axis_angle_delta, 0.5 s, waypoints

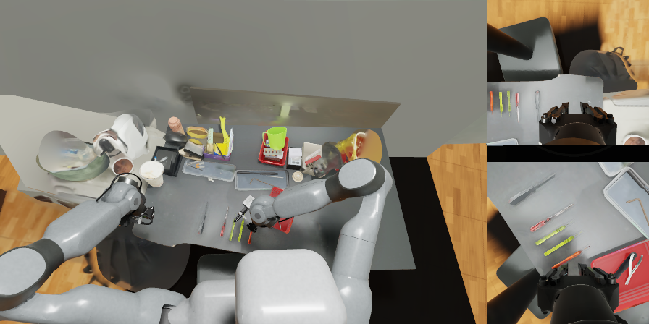R 320 -36 74, 1 8 -100, 72 -69 -5, 24. L 334 369 241, 1 0 -100, 23 97 0, 28. Camera 50 31 1386, 40 -2 -92, -3 -100 1

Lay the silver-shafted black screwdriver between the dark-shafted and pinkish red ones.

right position: 4.5 -5.1 0.2; rotation: -0.03 -0.01 -1.00 22.9; gripper: 2.5
left position: 0.0 0.0 0.0; rotation: -0.61 0.80 0.03 0.1; gripper: 2.9
